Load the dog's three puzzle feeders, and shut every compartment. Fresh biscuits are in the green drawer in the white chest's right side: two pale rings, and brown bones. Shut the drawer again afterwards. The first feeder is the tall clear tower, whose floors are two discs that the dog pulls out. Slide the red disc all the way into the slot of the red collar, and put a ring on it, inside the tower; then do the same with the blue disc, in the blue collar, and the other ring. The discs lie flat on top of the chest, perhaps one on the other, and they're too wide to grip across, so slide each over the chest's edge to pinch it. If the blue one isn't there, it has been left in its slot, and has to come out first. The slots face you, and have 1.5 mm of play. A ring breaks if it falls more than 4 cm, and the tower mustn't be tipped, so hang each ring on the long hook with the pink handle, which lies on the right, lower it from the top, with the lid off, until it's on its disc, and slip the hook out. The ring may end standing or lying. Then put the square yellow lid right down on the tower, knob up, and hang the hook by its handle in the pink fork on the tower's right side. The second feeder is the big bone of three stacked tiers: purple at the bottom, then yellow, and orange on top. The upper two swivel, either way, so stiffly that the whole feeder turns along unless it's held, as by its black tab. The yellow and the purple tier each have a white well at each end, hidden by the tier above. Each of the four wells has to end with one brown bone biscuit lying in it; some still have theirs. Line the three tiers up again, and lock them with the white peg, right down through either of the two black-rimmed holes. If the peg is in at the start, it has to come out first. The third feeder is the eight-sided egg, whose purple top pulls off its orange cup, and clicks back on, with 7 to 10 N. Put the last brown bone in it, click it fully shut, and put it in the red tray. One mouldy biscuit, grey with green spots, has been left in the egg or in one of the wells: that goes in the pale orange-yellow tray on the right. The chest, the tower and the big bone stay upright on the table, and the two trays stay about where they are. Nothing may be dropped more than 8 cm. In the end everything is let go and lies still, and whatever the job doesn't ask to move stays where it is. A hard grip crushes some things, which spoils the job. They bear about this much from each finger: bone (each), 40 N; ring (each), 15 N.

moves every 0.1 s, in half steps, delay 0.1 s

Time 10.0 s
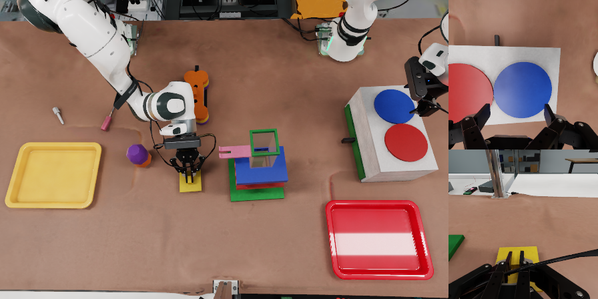C569 R465754315506551414400498492017e394632409 L653708374499599515495485599087e634594474

R484488498496504496490 L500502492
R484488500 L502506492
R488488504 L502508494
R490488506 L502506496
R492488508
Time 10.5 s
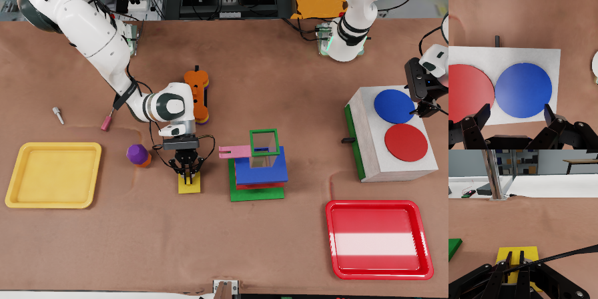C569 R464754314505550414400500494017e395631409 L653709373499599516495484599087e634594473

R492490508
R494492508
R494496506
R498500504
R498502500
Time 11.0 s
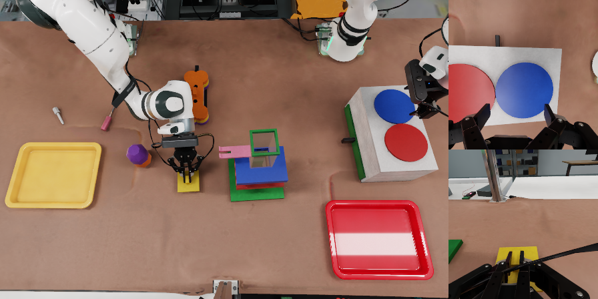C569 R463753315505550413400500494017e394630410 L653709372499599516495484599087e634594472

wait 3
R502502498
R504502498
R504502498
R502502498
R502502498
R504502498
R504502498
R502502498
R502502498
R504502498
R502502498 L498502504
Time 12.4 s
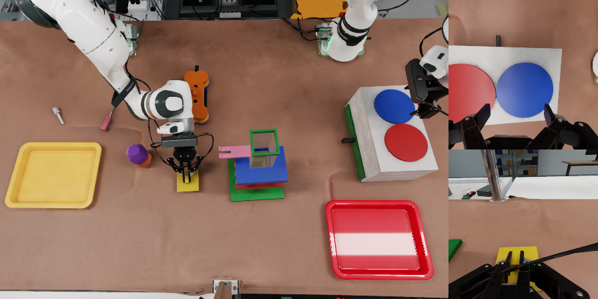C569 R463752315505550413400500494017e394630410 L653709372499599516495484599087e634594472

R502502498 L498502504
R502502498 L498502504
R502506498 L500502502500496500500
R502512500 L502502498500492500500
R502516500 L504502492498482500500
R502520500 L506502484498474500500
R502522500 L510504474496462500500
R502524498 L512504464494452500500
R502520496 L513506452492440500500
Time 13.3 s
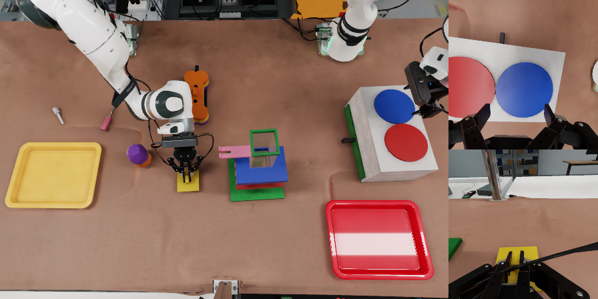C569 R463754315505550414400500494017e394630410 L654709372499599514475486596087e634594472

R502516496 L515508442492434500500
R502512496 L519512436494428502500
R502508496 L519514430496426504500
R502508496500502500533 L521518426498426504500
R502508498500502500533 L521522424498426504500
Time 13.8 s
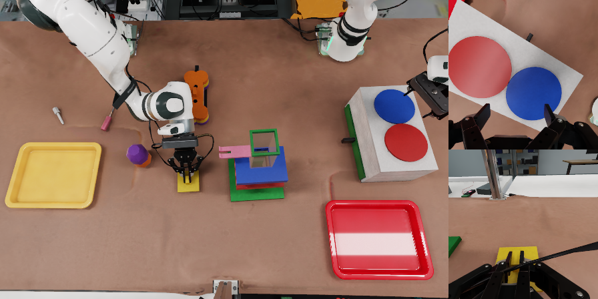C569 R463755315505550413400500494022e395631409 L656708366495600508436490576087e635594469

R502508498500502500533 L521522422498426504500
R502508500502500500523 L521522424498426506500
R500508502502500500510 L521522424500426508500
R500506502 L521522424500426508500
R498492512 L521522424500426508500
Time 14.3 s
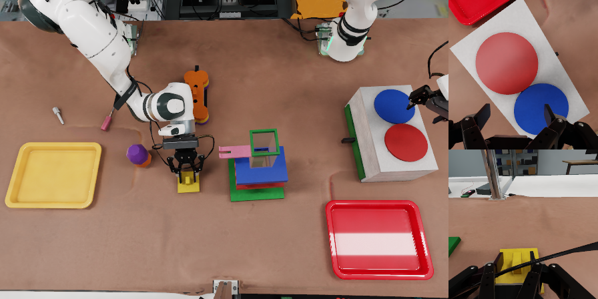C569 R463756314505550413400500494050e395632409 L659709358491600504411490544087e635595463

R498476520 L521524424500426508500
R496450540 L521528426500428508500
R491424558 L521532428502432510500
R459392570514498508500 L519542434502440510500
R427366579528496516500 L519552438502448510500
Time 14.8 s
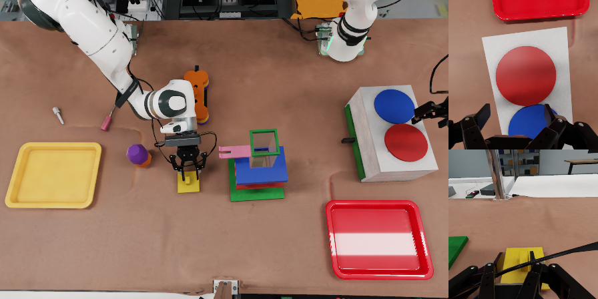C569 R466751318507551414400502493050e393627413 L662710351487599500401487503087e637596456

R391358567544490523500 L515564448500464508500
R371362554550486527500 L514574458500478506500
R386394539540486522500 L510562466500486504500
R396420537536486520500 L508558470500490504500
R420446537530488516500 L506542474500492504500
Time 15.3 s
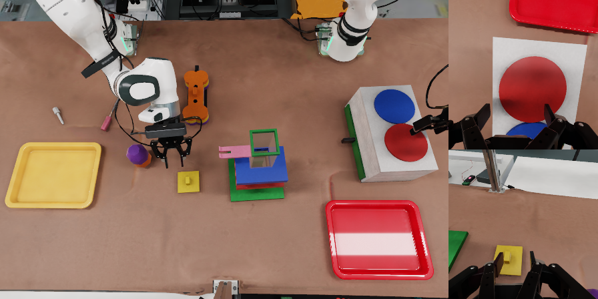C569 R451730323504572431401492486050e383611425 L663719347486599499402486490087e638597450

R428452539532486516500 L506544476498494504500
R434448535532486514500 L506536476498494504500
R426438535532486512500 L504540478498496504500
R424436537530486510500 L504536480498496504500
R412432539532486512500 L504540480
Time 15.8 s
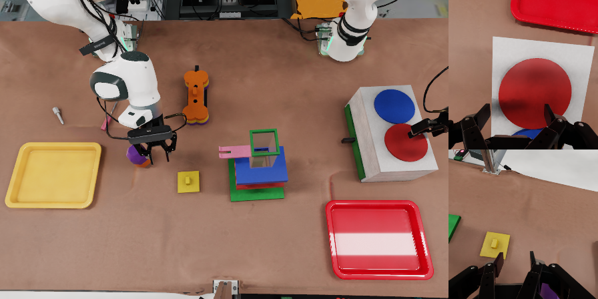C569 R440723326503587451404490476050e377604434 L663722347486599499402486489087e638598447

R414440543530488512500 L502536480
R391440561536492510500 L502532482
R409454559528494506500 L502530482
R383450573534496506500 L502526482
R363466594534510504500 L502526482
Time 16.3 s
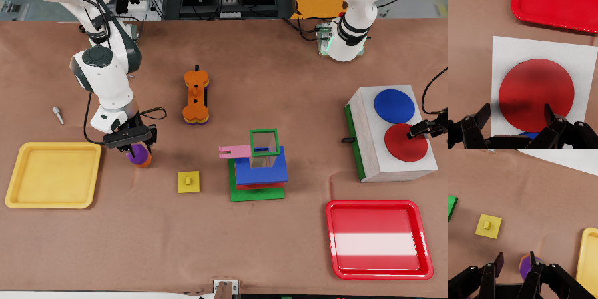C569 R427716331502596471405493470050e375599444 L663723347486599499402486488087e639598446

R345480616536520502500 L502526482
R340500632526534498500 L502524484
R342518642518542498500 L504518488
R344528650514548498500 L504508490
R346532654512550500500 L502498492
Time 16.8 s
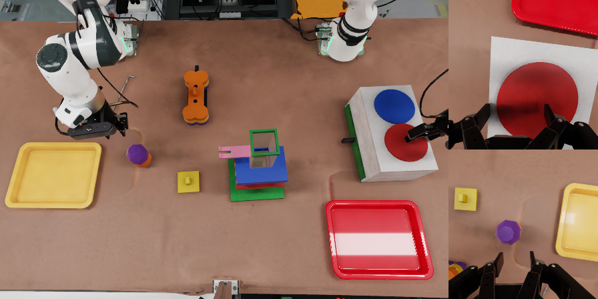C569 R401718351501600492400501490050e376596458 L663727345485599498402485487087e639599444

R354538648510550500505 L502492492
R360542640508550500505 L500490496
R383562619506544500505 L498494500
R403578597502538502500 L498498504
R437596563498526502500 L498500506
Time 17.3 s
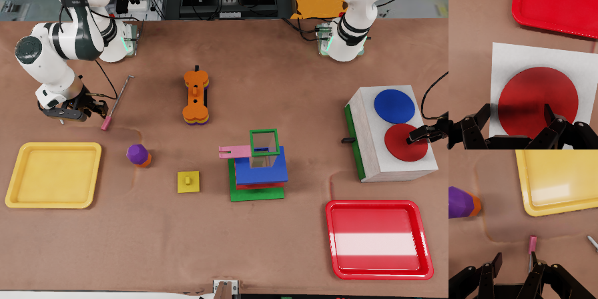C569 R377732375500600502402499519055e377594466 L664726344485599497402485487087e639599443

R462608538496518500500 L498500508
R482608518496510498500 L498498506
R492608506498506498500 L498498504
R494578500
R494546498
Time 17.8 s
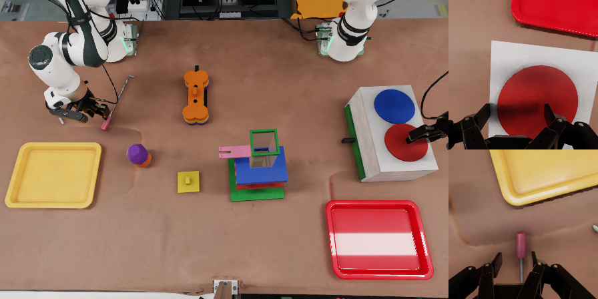C569 R374748379500600501403500524055e374595459 L664726344484599498402484487087e639599443

R494518496
R490500492
R490492490
R488492492
R490494496
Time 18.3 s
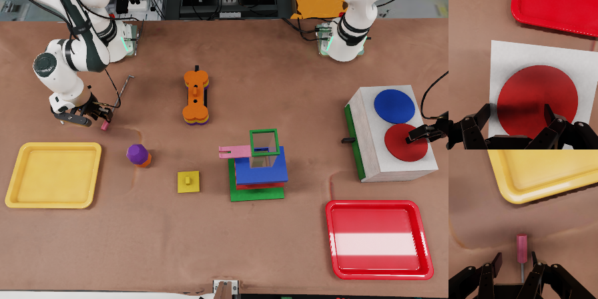C569 R375751378501600501403501525055e371596453 L664726344484599498402484487087e639599443

R490494500
R494496502
R496496504
R498496504
R498496504
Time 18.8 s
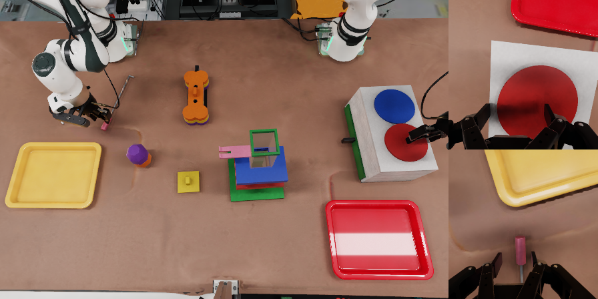C569 R374751378501600500403501525055e371596453 L664726344484599498402484487087e639599443

R496496504
R496496504
R496496506
R498498506
R498500506
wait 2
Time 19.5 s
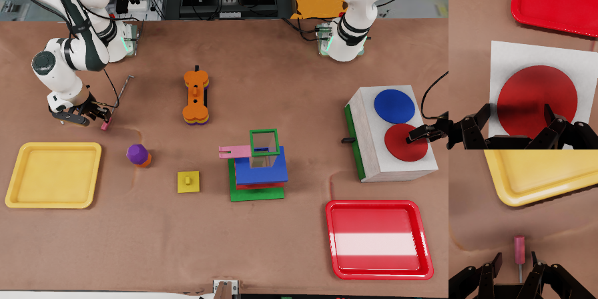C569 R373750379500600500403500525055e372596454 L664726344484599498402484487087e639599443

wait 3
L494502502500496500500
L488500500500494500500
L482500500
L476500498
L468500498
L462502496
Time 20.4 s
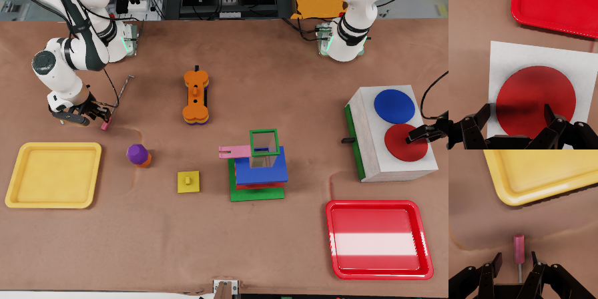C569 R373750379500600500403500525055e372596454 L662725344484599498402484486087e639599443

L460502498
L458502498
L458504498
L458506500
L460506500
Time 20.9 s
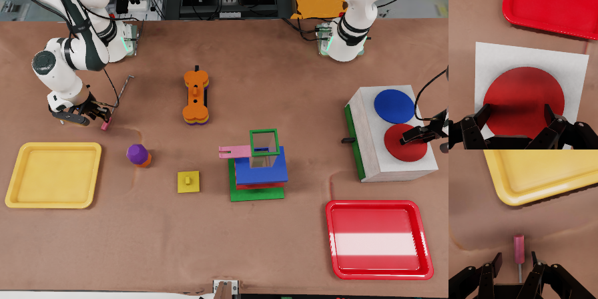C569 R373750379500600500403500525055e372596454 L656725343484599498402484486088e638599443

L460506500
L462506498
L460506498
L462506498
L462506498
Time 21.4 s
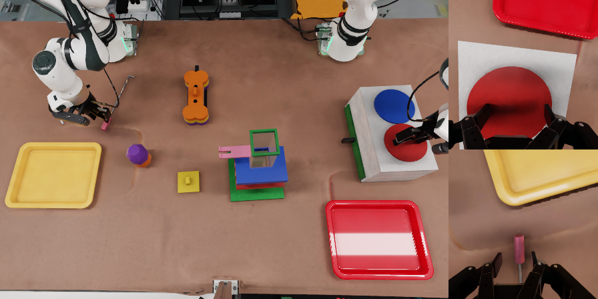C569 R373750379500600500403500525055e372596454 L650725342484599499402484486088e637599443

L462506496
L462506496
L462506496
L462506496
L462506494
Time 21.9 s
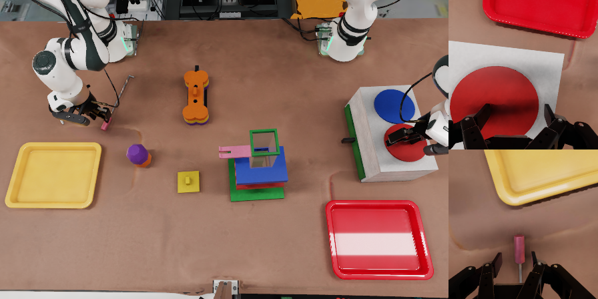C569 R373750379500600500403500525055e372596454 L644725341484599499402484486088e636599443

L464506494
L472506496
L482506498
L490506498
L494506500
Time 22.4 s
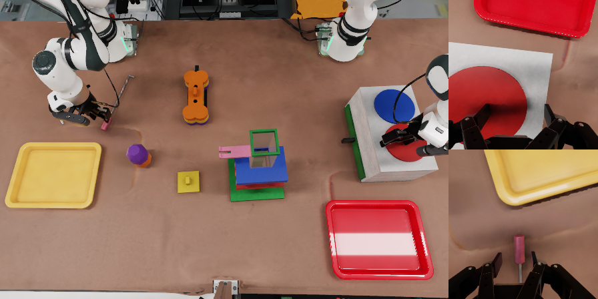C569 R373750379500600500403500525055e372596454 L641725341483599499402484486088e635599444

L494490500
L494472500
L490452500496502488500
L488434500496508480500
L482438504494518462500
